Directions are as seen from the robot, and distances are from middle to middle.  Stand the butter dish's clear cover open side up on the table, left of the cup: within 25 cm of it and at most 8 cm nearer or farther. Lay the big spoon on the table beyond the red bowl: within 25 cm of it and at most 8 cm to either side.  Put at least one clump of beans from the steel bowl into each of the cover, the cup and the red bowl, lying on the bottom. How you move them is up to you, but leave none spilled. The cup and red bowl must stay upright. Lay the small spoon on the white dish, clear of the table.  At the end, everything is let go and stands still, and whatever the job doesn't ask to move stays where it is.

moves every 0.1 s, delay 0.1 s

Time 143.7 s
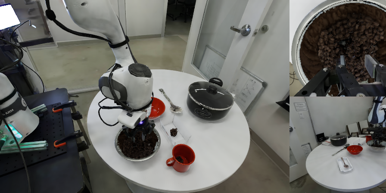C540 R499646350498600500597502524038e439487364

R507526499
R508523499
R507520499
R507518500
R507517500
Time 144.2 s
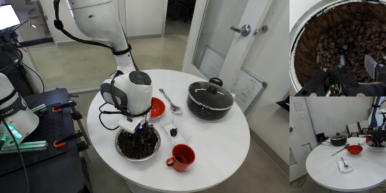C540 R499652350497600500597502524038e443491364

R507516500
R506515500
R506513500
R506510500
R506508500
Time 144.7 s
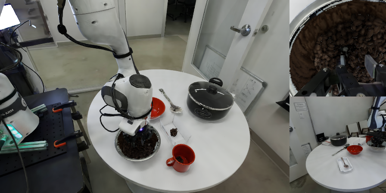C540 R499655350497600500597502524038e445494364

R506507500
R505507500
R505507500
R504507500
R503505499
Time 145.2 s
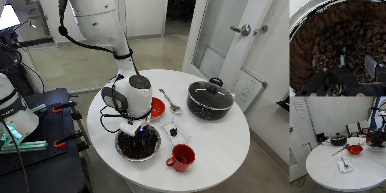C540 R500656351499600500597501524038e446495364

R502503500
R502501500
hold
R500501500500500500462
R500501500500500500462
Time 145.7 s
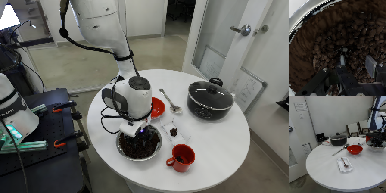C540 R501657350500600500597500524036e447495363

R499501500500500500466
R497502500500500501477
R497502500500500501478
R497502500500500501478
R497502500500500501478
R497502500
R497502500
R497502500
R497502500
R497502500
R497502500
R497502500
R497502500
R497502500
R497502500
R497502500
R497502500
R497502500
R497502500
R497502500
R497502500
R497502500
R494502499
R491502498
R489502497
R486502496
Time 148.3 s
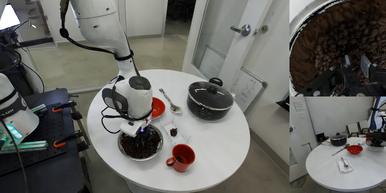C540 R501657350501600500597499524023e447495363

R484502495
R481502494
R481502494
R481502494
R481502494
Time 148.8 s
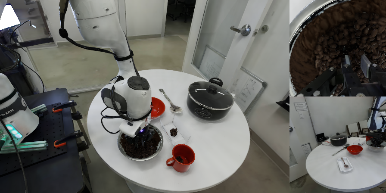C540 R501657350502600500597498524023e447495362

R482502494
R482502494
R482502494
R482502494
R482502494
R482502494
R482502495
R482502495
R482502495
R482502495
R481501494
R480500494
R479500494
R478500493
R477500493
R477500494
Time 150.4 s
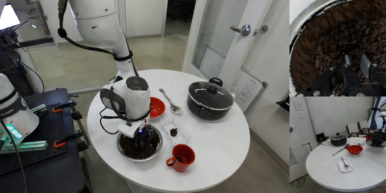C540 R500657350502600500597498524023e446495361

R477500494
R478500494
R479500495
R481500496
R482500496
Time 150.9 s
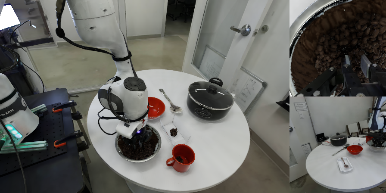C540 R498657349502600500597498524023e446494361

R482500497
R483500497
R483500497
R483500497
R483500497
R483500497
R483500497
R483500497
R483500497
R483500497
R490499498
R497499499
R497488499
R497478499
R497458499
R497438500
R500422512
R500414524
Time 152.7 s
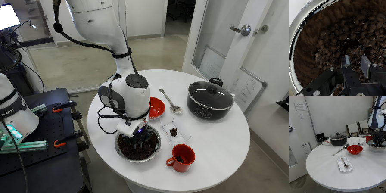C540 R499651347500600499597500525023e443491363

R495431524
R494451533
R495470537
R499481540
R503486544
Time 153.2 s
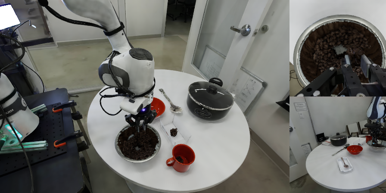C540 R502635358501600500597499526023e432480368

R509487547
R513488546
R515491546
R516493545
R516494545
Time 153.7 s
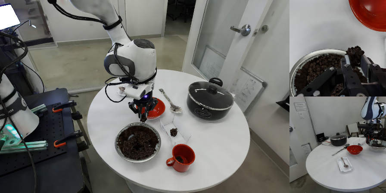C540 R505634375500600501597499526023e430481374

R517495545
R517495546
R517495546
R516499544
R515502538
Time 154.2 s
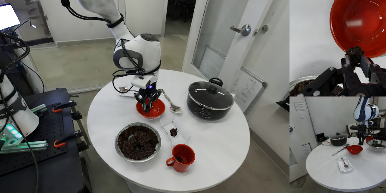C540 R510635392500600501597499526023e431486382

R513504532
R512503525
R510501520
R508499516
R507498513
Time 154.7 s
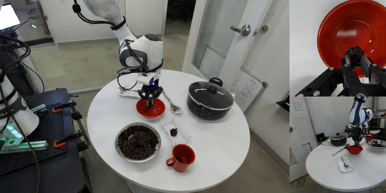C540 R513639403500600501597500526023e433491387

R505497512
R505497511
R504497511
R504496511
R503495510
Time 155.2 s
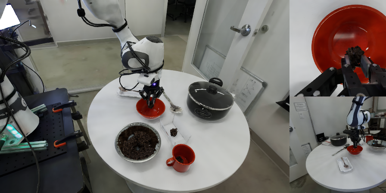C540 R514642406500600501597500526023e435494389

R503493508
R502491506
R501490505
R501489504
R501489504
